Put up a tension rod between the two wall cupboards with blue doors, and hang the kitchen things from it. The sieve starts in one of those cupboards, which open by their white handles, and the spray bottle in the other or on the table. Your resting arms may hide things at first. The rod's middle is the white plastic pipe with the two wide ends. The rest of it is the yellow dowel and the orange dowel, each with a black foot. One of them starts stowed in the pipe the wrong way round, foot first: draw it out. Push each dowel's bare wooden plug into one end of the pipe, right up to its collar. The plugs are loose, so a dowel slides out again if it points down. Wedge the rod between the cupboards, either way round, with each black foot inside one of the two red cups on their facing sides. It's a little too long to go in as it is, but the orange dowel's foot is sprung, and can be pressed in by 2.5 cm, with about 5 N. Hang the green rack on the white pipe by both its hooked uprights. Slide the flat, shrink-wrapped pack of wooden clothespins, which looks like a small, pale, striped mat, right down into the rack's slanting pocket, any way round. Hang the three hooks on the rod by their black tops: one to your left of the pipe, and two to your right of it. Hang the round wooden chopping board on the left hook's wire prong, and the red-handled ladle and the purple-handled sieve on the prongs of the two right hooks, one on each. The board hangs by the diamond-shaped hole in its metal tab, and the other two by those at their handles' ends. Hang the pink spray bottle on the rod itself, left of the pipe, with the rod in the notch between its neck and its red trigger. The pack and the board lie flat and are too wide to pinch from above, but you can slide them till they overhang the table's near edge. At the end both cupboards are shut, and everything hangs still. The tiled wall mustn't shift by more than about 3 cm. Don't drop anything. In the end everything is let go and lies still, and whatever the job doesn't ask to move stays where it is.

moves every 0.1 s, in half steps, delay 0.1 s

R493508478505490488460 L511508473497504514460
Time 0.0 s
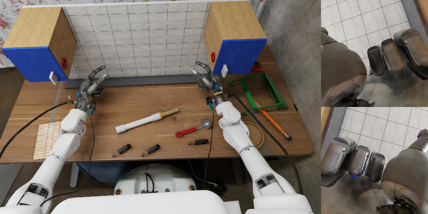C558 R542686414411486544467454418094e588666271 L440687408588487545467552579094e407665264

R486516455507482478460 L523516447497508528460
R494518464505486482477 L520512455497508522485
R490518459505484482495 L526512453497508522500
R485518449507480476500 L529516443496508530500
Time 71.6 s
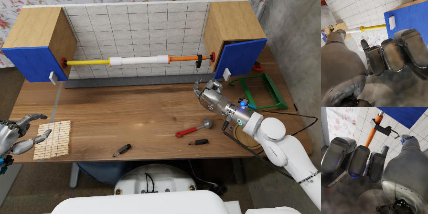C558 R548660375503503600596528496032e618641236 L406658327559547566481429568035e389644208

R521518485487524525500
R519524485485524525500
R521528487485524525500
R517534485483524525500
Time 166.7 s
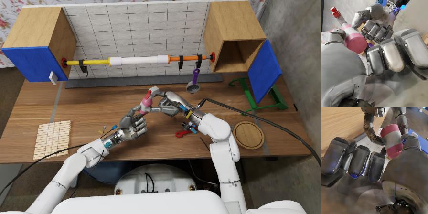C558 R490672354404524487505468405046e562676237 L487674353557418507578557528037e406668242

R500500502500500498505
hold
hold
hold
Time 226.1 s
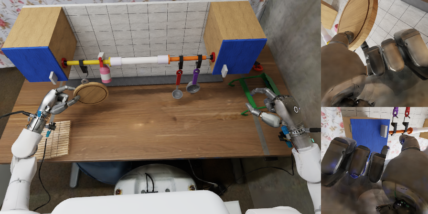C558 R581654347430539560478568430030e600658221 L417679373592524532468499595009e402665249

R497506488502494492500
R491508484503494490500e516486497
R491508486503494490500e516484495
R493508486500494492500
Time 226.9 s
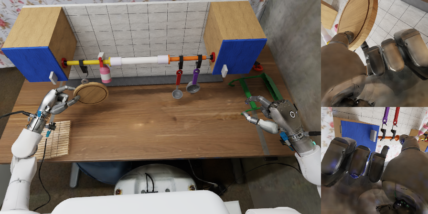C558 R578657342431546556490570430030e603654221 L417679373592524532468499595009e402665249

R496502494e518480493
R496500496
R496504498
hold
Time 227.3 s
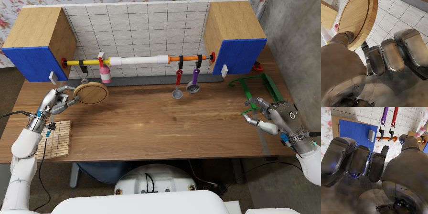C558 R578658341431547555493571430030e605652220 L417679373592524532468499595009e401665249

hold
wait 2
L495494512500500508493
L491490526501498518493
L490484530503498514493
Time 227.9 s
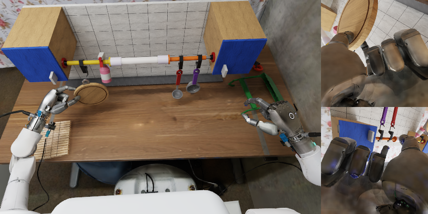C558 R578658341431547555493571430030e605652220 L416680375590531532467498595009e401664249

L495484526502498506493
L497496522
L499498520
L501500520
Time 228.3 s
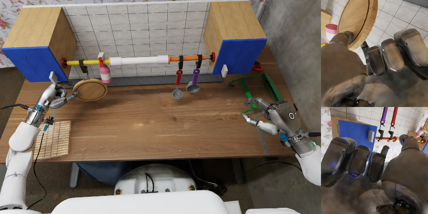C558 R578658341431547555493571430030e605652220 L415678379589533533467496594009e400663252

L501504520502500498493
L503510516500500496493
L503512514500500496493
L503510510500500496493
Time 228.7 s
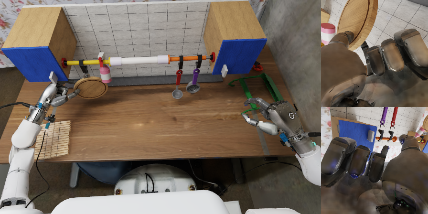C558 R578658341431547555493571430030e605652220 L415680382589532533466496594009e400663257

L503508512502506496493
L501508512502512496493
L497508518502512494493
L497504514500504496493
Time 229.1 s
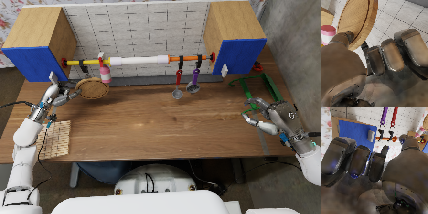C558 R578658341431547555493571430030e605652220 L415682384591529528472495596009e402661266

L499502510e503496514
hold
hold
hold
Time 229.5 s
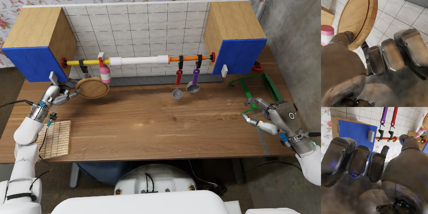C558 R578658341431547555493571430030e605652220 L415682385592528528472496596009e403659272

hold
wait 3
R517510523494512500510 L500500500500502500527
R534520544490522497510 L500500500500502500527
R530522540490522497505 L498500502500500500519
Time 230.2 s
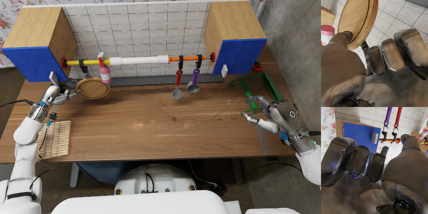C558 R582660346436550559488569429039e604653219 L415682385592528527473496596029e403659273

R528520541490522497500 L486504495
R532524548490524497500 L472502493
R528520539492520498500 L468498496
R528522539490522497500 L461498484
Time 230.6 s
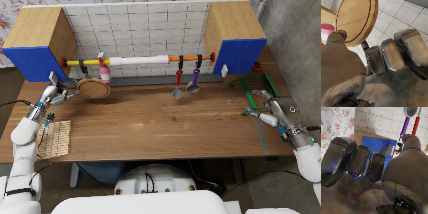C558 R588665355447555565477564427039e601655218 L412682384592528527473496596032e402657276

R534524548488526499500 L456502468
R528520539492520500500 L458504468
R526522537492520500500 L460502460496500502524
R532528542488524499500 L457502450492502502524
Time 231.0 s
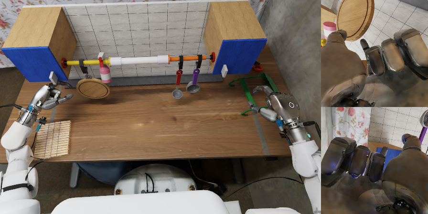C558 R596670364459561568466559427039e598658218 L404682378592528527473497596044e399655275

R526526537490522501500 L461506442492504504513
R526526537490520501500 L467504442484510503500
R530532540488524501500 L463502438476512505500
R526526535490522501500 L469500444478512505500
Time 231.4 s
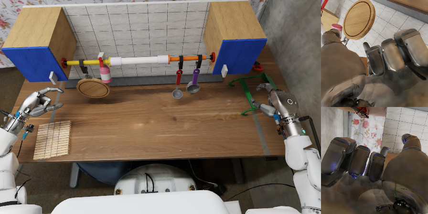C558 R602676370470566569455554429039e594661220 L396682368593531520477506597055e394656264

R522526533492520504500 L471502442478512505500
R526532533490522503500 L467502438476514505500
R521528529490520503500 L467500444478512505500
R519526529490522505500 L467502446476510505500
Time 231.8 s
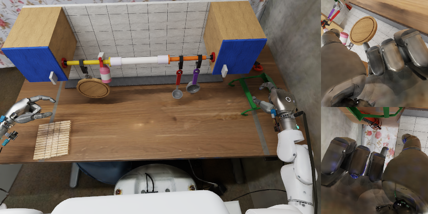C558 R609683377480571567443547433039e590665225 L390682356593536506485521597055e387651254

R525532529488526505500 L463502440474512507500
R515526525490520505500 L466500452480510507500
R513528525490522505500e482516533 L466502454476508509500e465450480
R521538527486528507500e476518545 L461508446467508512500e459436476
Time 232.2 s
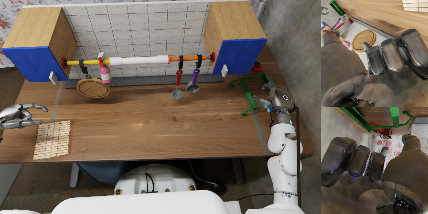C558 R615691382491577563430540441039e584670232 L383681345592540493491538592055e380643249

R513544527486532509500 L465516444463508518500
R507540526485532511500 L471518450465508520500
R497538522485532513500 L470514458467506522500
R493530520487532513500 L470512464469504522500
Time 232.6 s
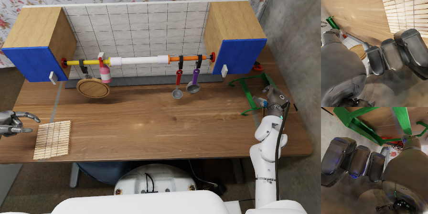C558 R620700386501584555415529456039e577674242 L376685336584548477488559580055e374630244

R483522515489532513500 L473514471471500525500
R477518513489532515500 L475514475471498527500
R471512511489530515500 L481514477473498527500
R470506508489532515500 L483514483476494529500
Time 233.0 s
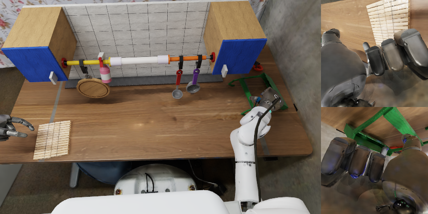C558 R618704387505588547406520473039e569675253 L371688332576556468477570568055e370619241

R478502509495518510500 L485514489480492531500
R481500511500504506500 L488506497482490529500e500496470
L492504508486488529500e501506474
L497504514488486529500
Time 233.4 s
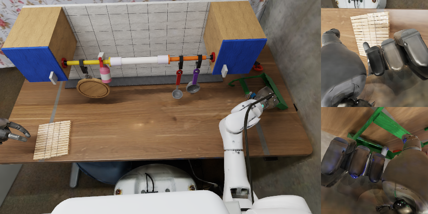C558 R615704388505590544402514483039e564675262 L367694329563568463453571552055e370613236

L499508518492484530500
L499516514492482530500
L503518516494480530500
L507518520494480530500e499506516
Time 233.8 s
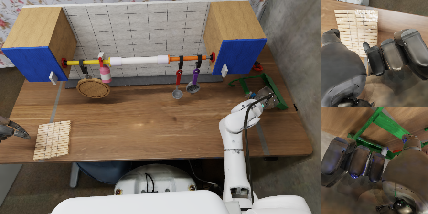C558 R615704388505590543402513483039e564675262 L365697333551580468431560540055e370613235

L511520525497480528500e500508530
L514524533499478526500
L514526535501476526500
L510528537501476528500
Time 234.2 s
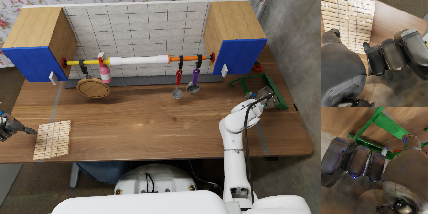C558 R615705388505590543402513483039e564675262 L366701338540588475416547528055e369612241

L512532545503476528500e506550580
L511536555507474526500e503532594
L524528547505478520500e501494600
L523526559507476526500e507466637
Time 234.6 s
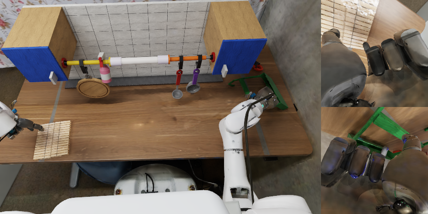C558 R615705388505590543402513483039e564675262 L369707345532593483408535516055e370614254

L518526571508468532500e520476655
L511518559506470532500e521480639
L507512566506468538500e535498644
L502506570506468540500e543496640
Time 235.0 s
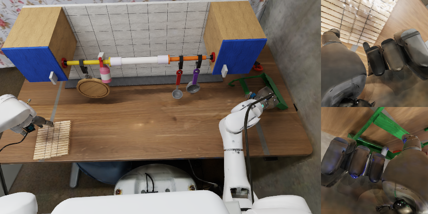C558 R615705388505590543402513483039e564675262 L374713353527596491404528507055e372615268

L494502570504474532500e543452642
L487492551504478532500e543390638
L471486527503482526500e553344635
L449484519502478530500e581324646
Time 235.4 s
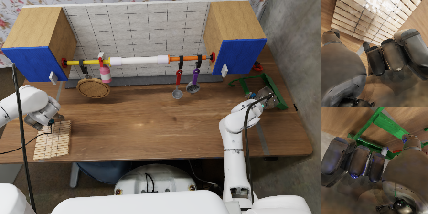C558 R615705388505590543402513483039e564675262 L382717361523597494403523501055e377612283

L419474522506474536500e593334641
L389466524508470540500e598352625
L359452523510472541500e581374592
L359450519510478535500e559404557
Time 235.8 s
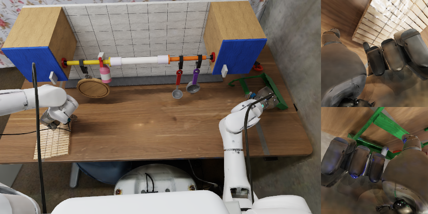C558 R615705388505590543402513483039e564675262 L391721363520598493402520496055e386599300

L391456524511484527500e540446534
L451482519507490514500
L491500518504494506500
L497502522504494504500
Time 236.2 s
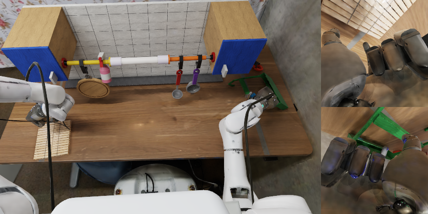C558 R615705388505590543402513483039e564675262 L376716365506600498401506488055e395589308

L497500524506492504500
L493500520506494504500
L491496516
L491496510
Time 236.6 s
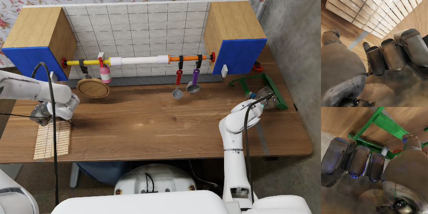C558 R615705388505590543402513483039e564675262 L377717368503600500401503485055e400590312

L493494510
L493494510
L493494510
L495494510
L498496508
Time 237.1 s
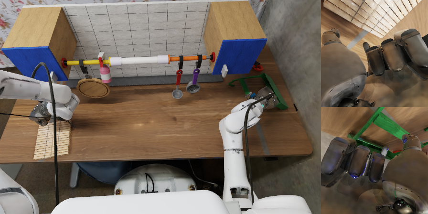C558 R615705388505590543402513483039e564675262 L376717368503600501401503485055e401590312

L498496506
L498498504
hold
hold
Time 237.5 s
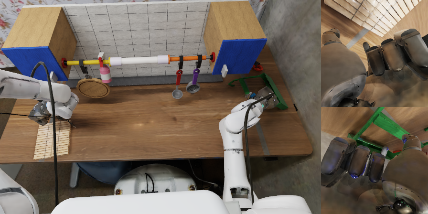C558 R615705388505590543402513483039e564675262 L376717369503600501401503484055e401590312

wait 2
L506526498
L510552495
L511554485
L505540480
L502520470e508500504
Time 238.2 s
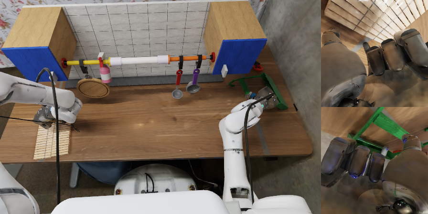C558 R615705388505590543402513483039e564675262 L377725368503600502401503485055e403594314

L500508456e508482504
L499502442
L499502436
L498502432
